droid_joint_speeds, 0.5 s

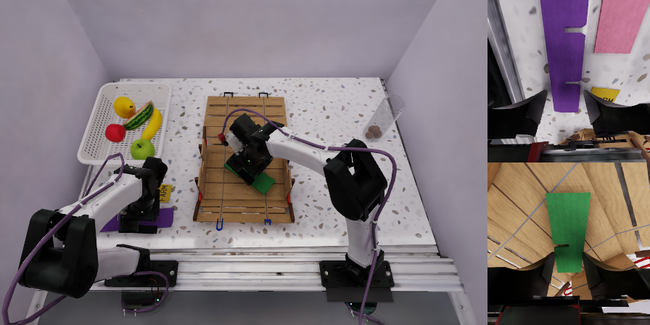R joints 43 116 86 -44 -2 -7, 300 -17 42, 18 22 -96, 77 -63 0, 61. L joints -11 75 35 -57 -22 -107, 161 304 17, -4 39 -92, 100 9 0, 82. Camera -118 14 850, 50 0 -87, 0 -100 0

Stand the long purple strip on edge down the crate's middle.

[0.00, 0.04, -0.08, 0.12, 0.00, 0.01, 0.43, 0.00, 0.01, 0.01, -0.03, 0.00, 0.00, 0.44]
